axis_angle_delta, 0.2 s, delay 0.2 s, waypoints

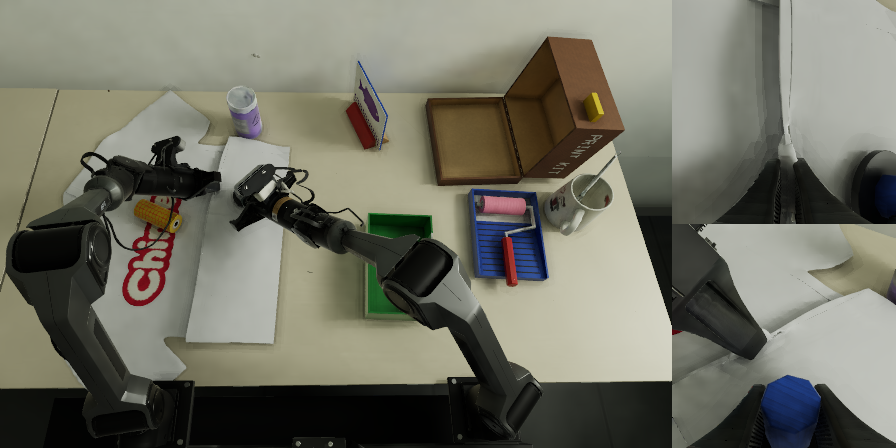R 429 161 57, 58 66 -47, 73 -68 -6, 28. L 453 239 32, 34 -50 -79, -7 -86 51, 9. Camera 2 -1 874, 39 -3 -92, -2 -100 3

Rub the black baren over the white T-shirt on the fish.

right position: -0.1 0.7 -0.8; rotation: 0.65 -0.67 0.36 2.0; gripper: 1.2
left position: -0.1 0.1 -0.1; rotation: 0.36 0.61 -0.70 0.4; gripper: 0.0
